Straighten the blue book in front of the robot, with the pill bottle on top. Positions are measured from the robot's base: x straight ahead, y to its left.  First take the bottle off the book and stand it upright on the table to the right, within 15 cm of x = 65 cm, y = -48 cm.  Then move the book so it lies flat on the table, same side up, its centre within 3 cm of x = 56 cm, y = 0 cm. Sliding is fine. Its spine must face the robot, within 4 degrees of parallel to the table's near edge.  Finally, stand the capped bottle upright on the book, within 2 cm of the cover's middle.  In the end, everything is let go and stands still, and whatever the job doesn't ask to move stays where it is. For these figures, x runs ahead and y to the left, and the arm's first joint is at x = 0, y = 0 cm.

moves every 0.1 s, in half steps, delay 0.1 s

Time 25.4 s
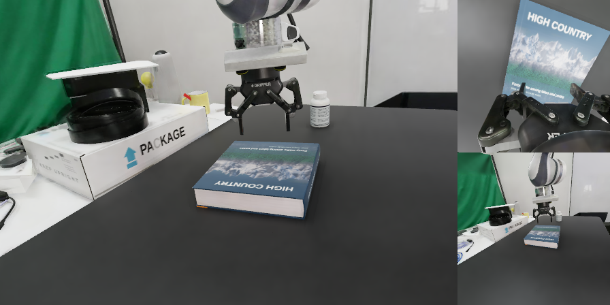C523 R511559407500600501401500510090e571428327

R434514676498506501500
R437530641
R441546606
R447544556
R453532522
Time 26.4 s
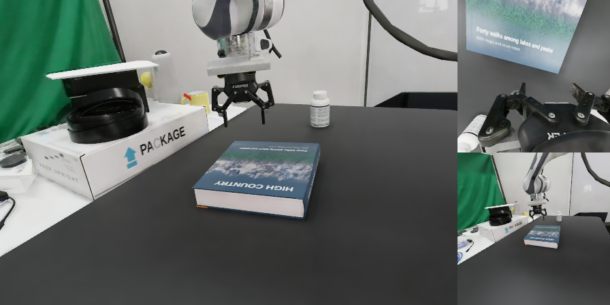C523 R501565435500600500401500513090e565451344

hold
R504502500
R506502499
R506502499
R504500500
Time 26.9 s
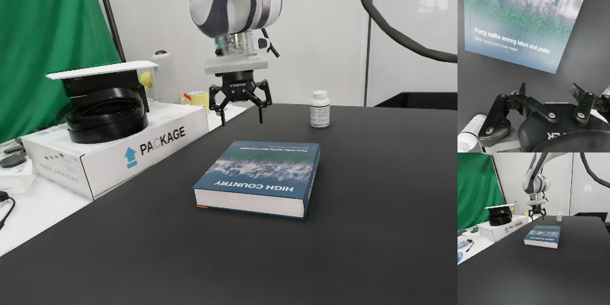C523 R501564434500600500401500513090e565452344

R504500500
hold
hold
hold
hold
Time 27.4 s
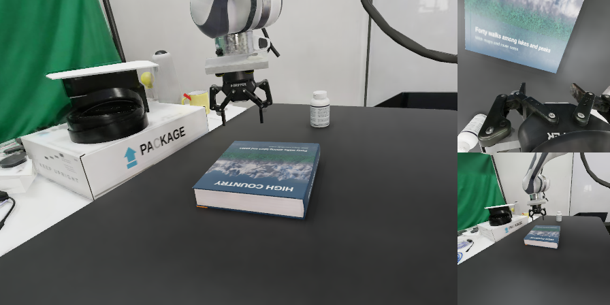C523 R501565434500600500401500513090e565452343

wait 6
R499518498
R499538498500502500500
R499562498500504500500
R497580499
R497588499
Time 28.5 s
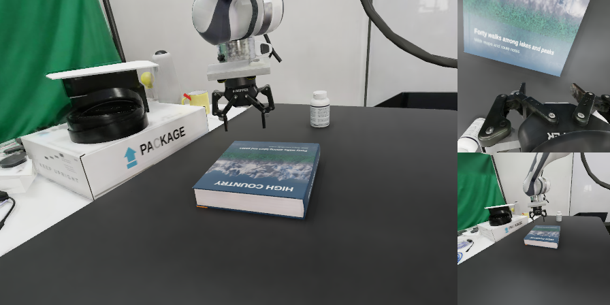C523 R503570433501600499401501514090e564454344

R495588498501504502500
R496566488
R500544478
R501520470
R504506464
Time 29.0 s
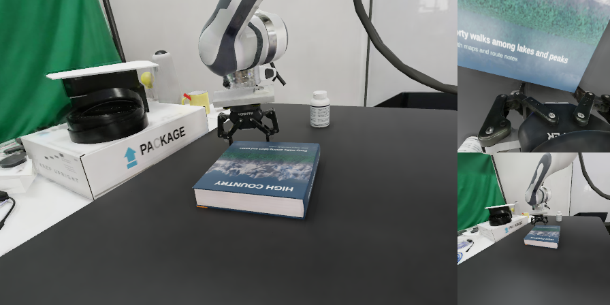C523 R504583431502600500401502515090e562458344

R504494460
R505486457
R508480449499504503500
R514478439497506504500
R523482426496510502500
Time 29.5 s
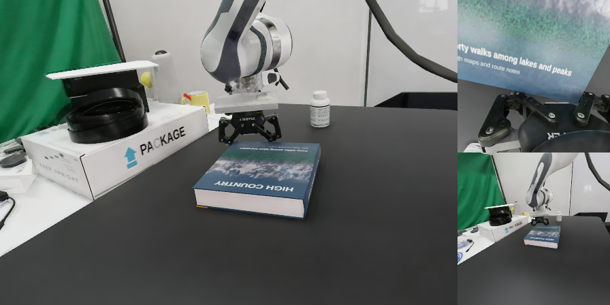C523 R505583427501600503401500516090e562455341

R526482413494514501500
R529486402493516499500
R528488396491516500500
R526488395491518500500
R524488396493518499500
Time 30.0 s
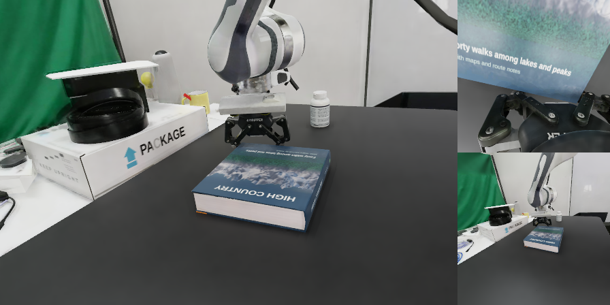C523 R509582418500600503403499524090e562447336

R522488397493518499500
R520488396494518501500
R517490400494516501500
R515490405492514502500
R510488417492512502500
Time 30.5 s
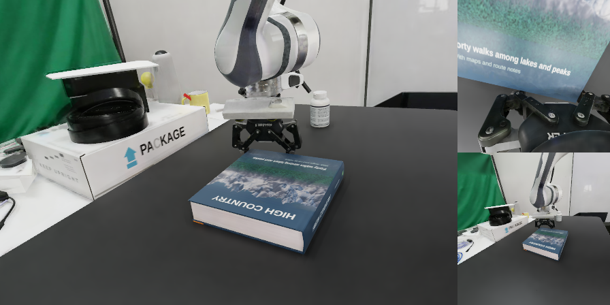C523 R513582407501600503406500533090e562441330

R505488430494508501500
R501490457494506501500
R497492477494504501500
R492494497494502501500
R487496511494502501500
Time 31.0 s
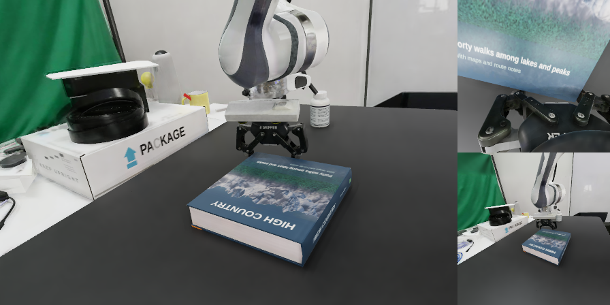C523 R515582403501600503407500536090e562438328

R487496511494502501500
R487496511494502501500
R487498509494500501500
R486498507
R485498505
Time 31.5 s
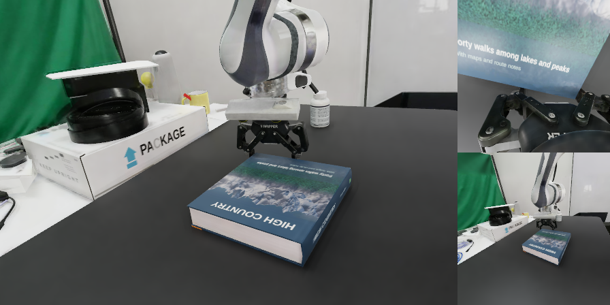C523 R515581404501600502407500537090e563438329

R485498505
R485500505
R488504504
R495508503
R498508501
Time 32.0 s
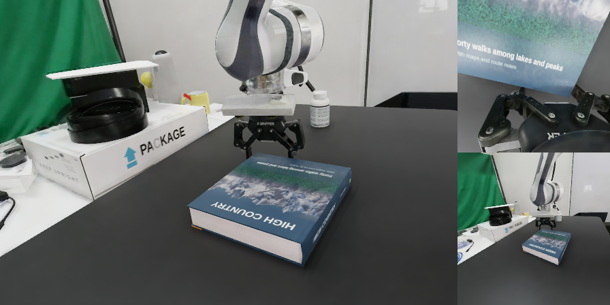C523 R513580405500600500407500538090e563439330

R500506500
hold
hold
R503496501
R503496501
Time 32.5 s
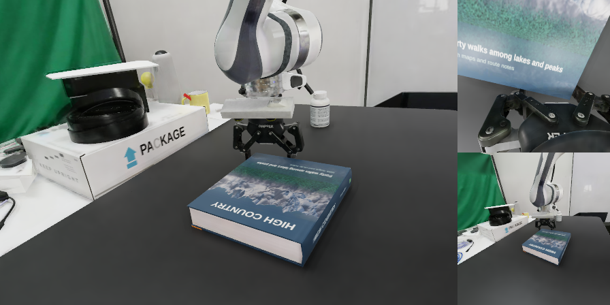C523 R513582405500600499407500537090e563440330

R503496501
R503496501
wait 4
R495496516
R487498536
R488476551
R491460563
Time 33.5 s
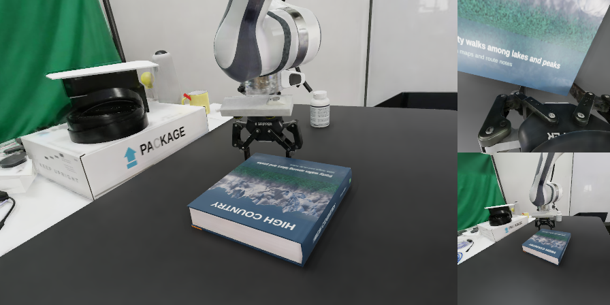C523 R512580408500600500407500537090e564439331

R502426566
R513396565
R537386573
R560386580
R588404595
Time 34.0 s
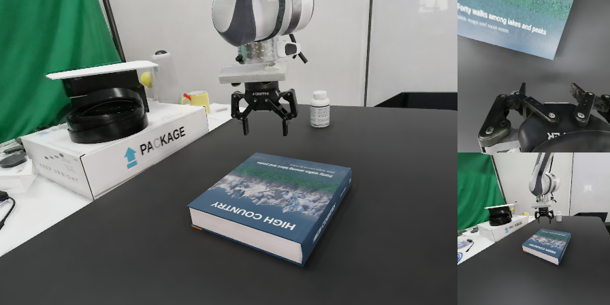C523 R516563423501600501407500538090e568436335

R604424604
R612444612
R612456616
R610468617
R606476621
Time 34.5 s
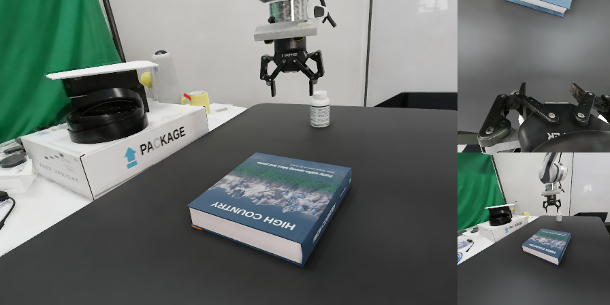C523 R539550446500600500408500539090e578434344

R603492625
R601506630
R579518613
R556524595
R519524560
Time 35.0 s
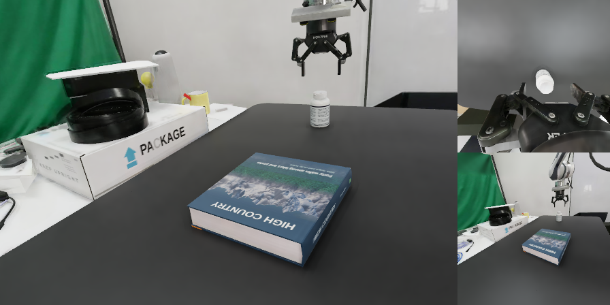C523 R563546467501600500408500539090e586439355

R489522532
R473518513
R469514505
R479512502
R490508503
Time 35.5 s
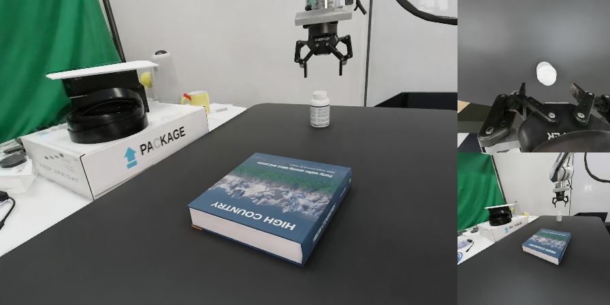C523 R562548471501600500407501537090e587445359

hold
hold
R504496498
R506496499
R505496497
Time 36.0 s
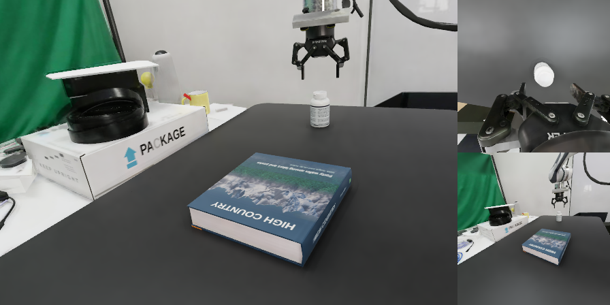C523 R561549472500600500407500537090e587446359

R505496497
R503498496
R500498496
R500498496
R500498496
R498520496
R496542497
R497568499
R498588501
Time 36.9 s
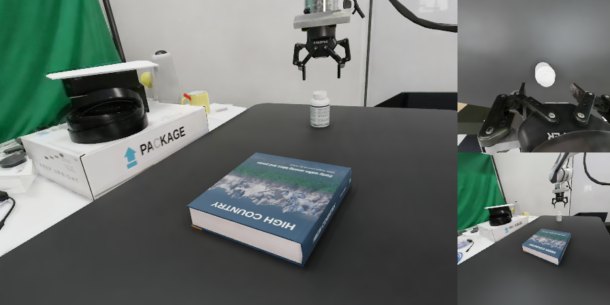C523 R561552471500600498407501537090e587448360

R496600506
R495602512
R495588516505500502500
R494572519505500502500
R493544521508500503500
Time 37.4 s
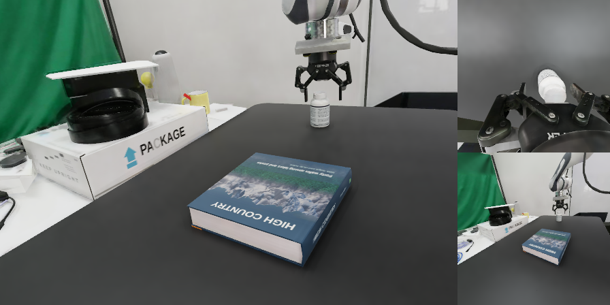C523 R562568469502600496407503537090e585454362

R491524522508500503500
R489512523506500504500
R488508521506500504500
R489508519506500504460
R491510518506500504460
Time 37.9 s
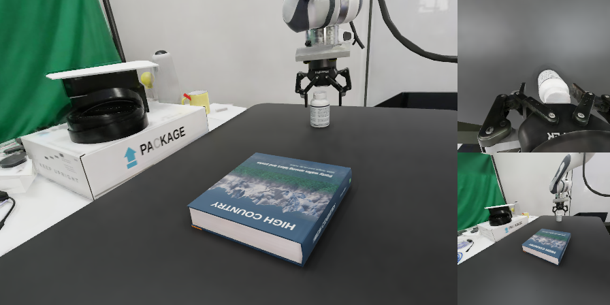C523 R562570470501600498407502537088e585456363

R494510514505500502460
R496510511503500501460
R497506508502500499460
R500502504500500500460
R500502500500500500460
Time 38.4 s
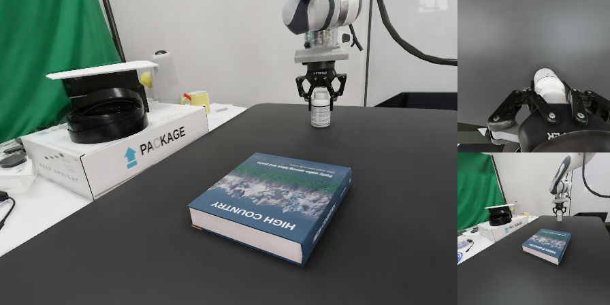C523 R561571472500600500407500537056e586457363

R501502497500500500460
R501502497500500500460
R501502497
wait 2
R501502497
R501486497
R501468497
R501436497
R501404497
R502406495
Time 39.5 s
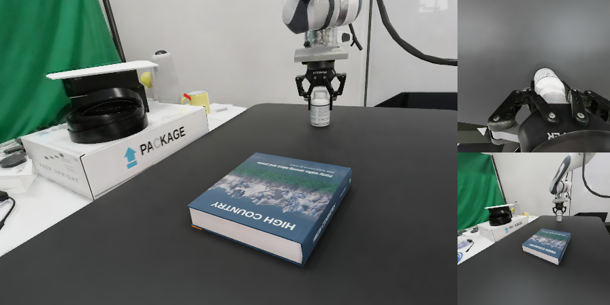C523 R560568473499600501407499537056e586457363

R506422490
R512448480496500496490
R516468479493500495490
R519476475493500495490
R518476478495500494490
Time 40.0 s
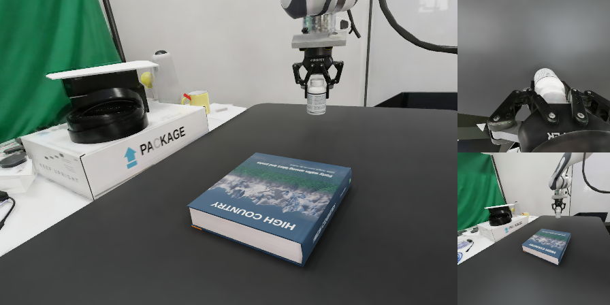C523 R559562474498600502407497537056e587453362

R515474481496502496490
R508476485
R503484487
R498494492
R498502496
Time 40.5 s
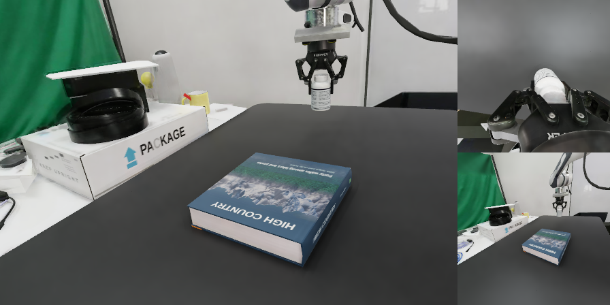C523 R561558471499600500407500537056e587450361

R498506501
R500506504
R501504506
R500502509
R499502507
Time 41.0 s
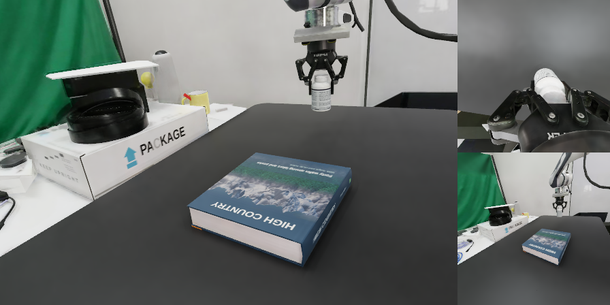C523 R561558471500600499407500538056e586448359

R499502507
R497502508
R497502508
R487496487
R475488463
R455474420
R440460380
R430450347
R429446327
R434450316
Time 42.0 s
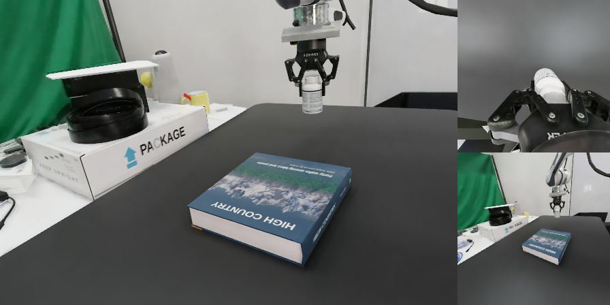C523 R548554455501600500407501537056e581439350

R440458313
R445470315
R444478318
R444484322
R443486325
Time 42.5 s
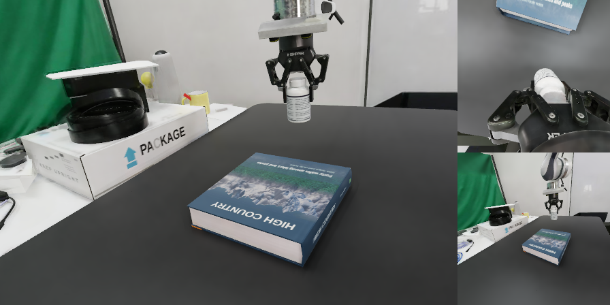C523 R533550423501600499407502537056e579423332

R442486330
R438486332
R437484335
R435484336
R439488347
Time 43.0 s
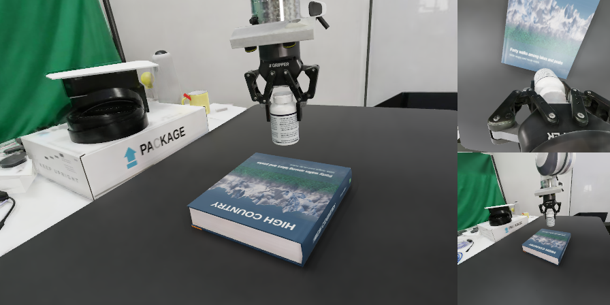C523 R519550392502600500407502537056e580416319

R442494357
R457516392
R470538423
R489540461
R498538487
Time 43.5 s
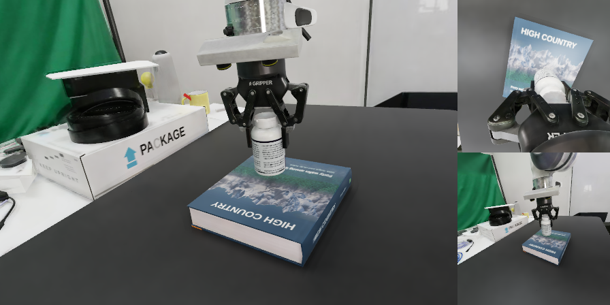C523 R510554370501600500407501536056e579414312

R499530503
R495526507
R491524504
R490522503
R490518503
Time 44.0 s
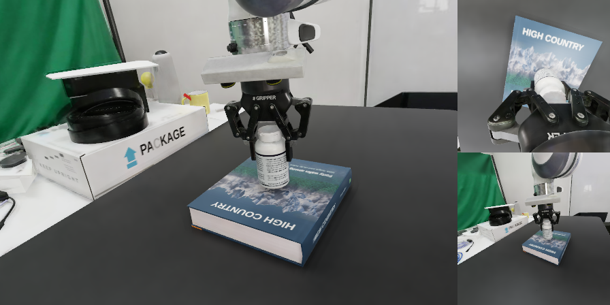C523 R511558370502600501407502537056e577415312

R491512504
R489508505
R489504505
R489504505498500505534
R491504504497500504534
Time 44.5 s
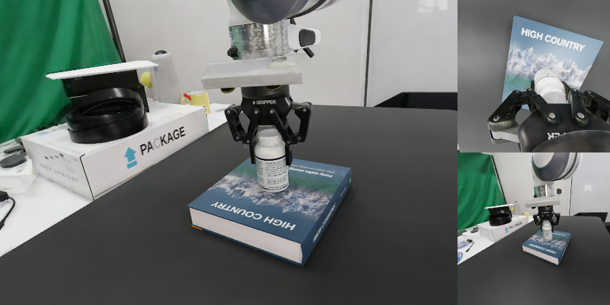C523 R511559370501600501407501538056e577416312

R493504504499498503534
R495504503500498500526
R496504502500498500517
R496502502500498500508
hold
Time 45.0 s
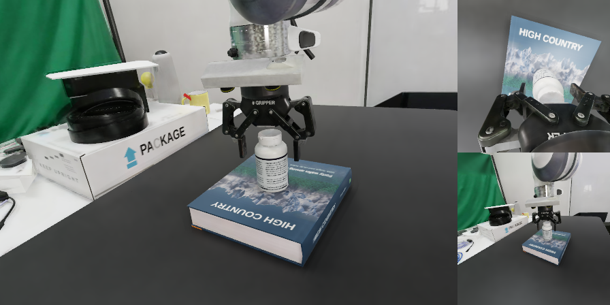C523 R510560370500600500407500538090e576416313

hold
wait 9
R502480499
R502460499
R502414499
R507370496
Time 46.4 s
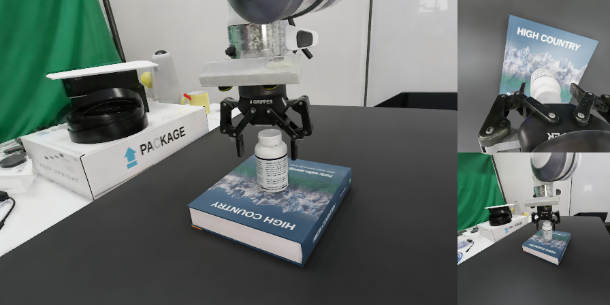C523 R508558371499600501407499537090e579415312

R511350490
R514348484
R518392482
R520438481500504496500
R521476485499504494500
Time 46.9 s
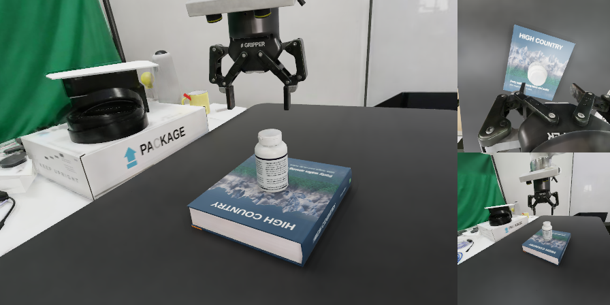C523 R507535372497600500407497535090e588408310

R521496485501504493500
R520500486501504493500
R521500487501504493500
R517498489500504496500
R512494492
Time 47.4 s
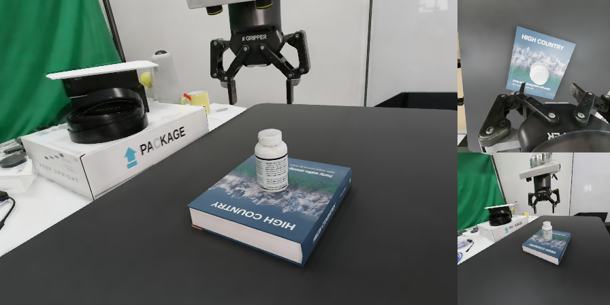C523 R509536371500600500407500536090e590407309

R507492496
R505492497
R503494496
R501496497
hold
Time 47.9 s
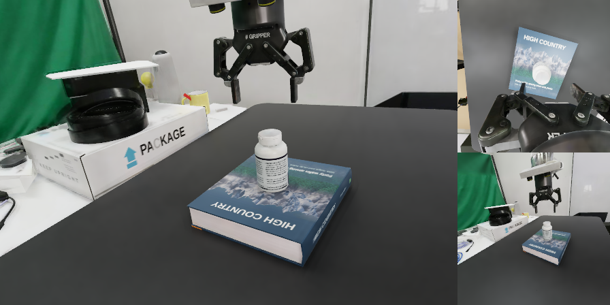C523 R510535370500600500407500537090e591406309

hold
hold
hold
hold
hold
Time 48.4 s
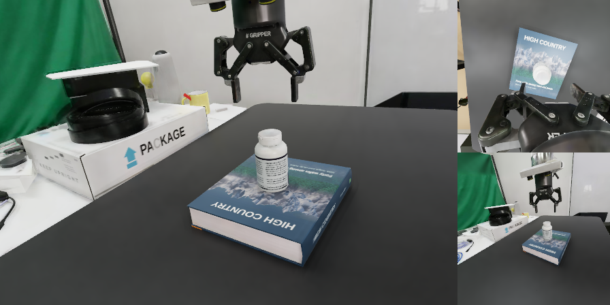C523 R510535370500600500407500537090e591406309

hold
hold
hold
hold
hold
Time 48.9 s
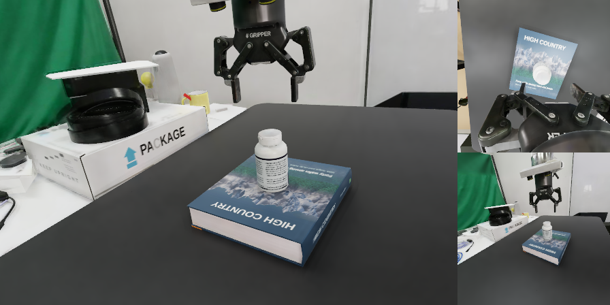C523 R510535370500600500407500537090e591406309

hold
hold
hold
hold
hold
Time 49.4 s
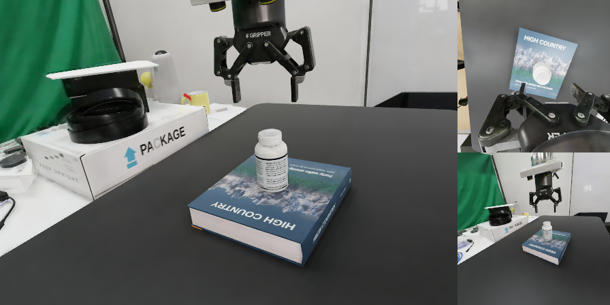C523 R510535370500600500407500537090e591406309

done
